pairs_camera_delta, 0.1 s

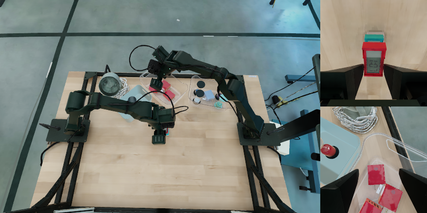R -35 -155 955, -52 22 82, 26 -88 40, 63. L 16 118 893, 33 41 85, 1 -90 43, 33. Camera 935, 1 -41 -91

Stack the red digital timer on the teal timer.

R: position x=+0 y=+0 z=+0 grip=+1 | L: position x=+0 y=+8 z=+19 rotation rx=-0.2 ry=-0.2 rz=+0.0 grip=-33
